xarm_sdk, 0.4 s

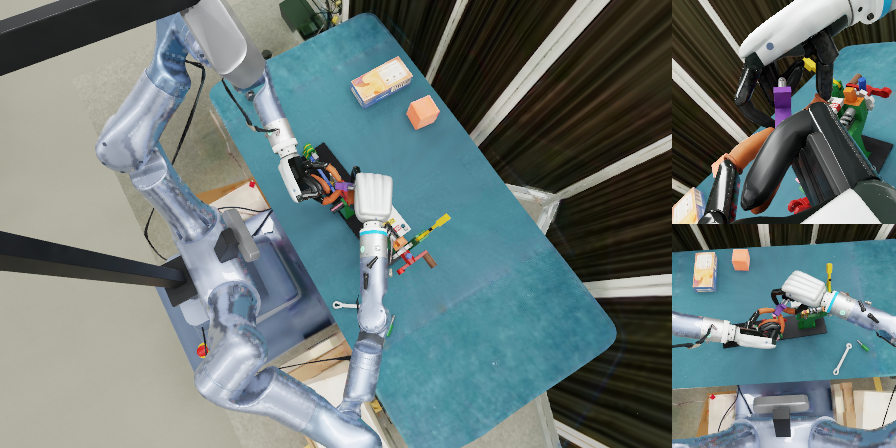R 366 -4 301, -39 72 -58, 55 69 48, 14, tips -34 96 110, -57 110 137, -43 77 79, -57 76 66, -73 78 56. L 340 6 315, 85 -46 -27, -53 -70 -47, 14, tips 11 97 114, 35 117 140, 30 83 80, 44 81 69, 59 84 56. Camera 197 -224 1051, 12 20 -97, 87 -50 0
right.set_servo_cartesian([365.7, -4.2, 300.5, 140.4, -41.3, 170.1])
right.set_gripper_position(121)
right.move_thumb(-33.8, 96.3, 109.5)
right.move_index(-57.4, 110.1, 137.2)
right.move_middle(-42.6, 77.1, 78.7)
right.move_ring(-56.9, 76.2, 66.1)
right.move_little(-72.6, 78.1, 56.4)
left.set_servo_cartesian([339.9, 6.1, 314.7, -120.4, -57.1, -92.3])
left.set_gripper_position(121)
left.move_thumb(11.5, 96.9, 114.1)
left.move_index(34.6, 117.3, 139.6)
left.move_middle(30.0, 83.4, 79.8)
left.move_ring(44.4, 81.4, 69.3)
left.move_little(58.5, 84.3, 56.3)

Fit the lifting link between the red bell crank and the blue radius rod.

right.set_servo_cartesian([365.8, -4.2, 300.5, 140.6, -41.3, 170.0])
right.set_gripper_position(199)
right.move_thumb(-34.0, 96.1, 109.9)
right.move_index(-57.6, 111.8, 137.9)
left.set_servo_cartesian([342.0, 7.1, 314.7, -120.5, -57.2, -91.6])
left.set_gripper_position(0)
